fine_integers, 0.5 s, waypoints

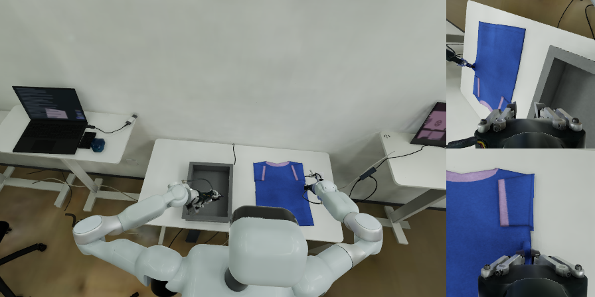R 612 -448 22, 48 4 -87, 9 -100 1, 11. L 422 71 200, 33 -63 -71, -25 67 -70, 30. Camera -105 45 1452, 56 2 -83, 8 -100 2
61209,-44834,2190,-30213,-1464,-7841,1140,42228,7115,20047,-5276,26680,-10804,3048

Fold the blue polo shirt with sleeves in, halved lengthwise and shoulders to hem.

61027,-38906,13471,-30580,-1802,-8200,0,42256,7113,20072,-5274,26679,-10809,3044
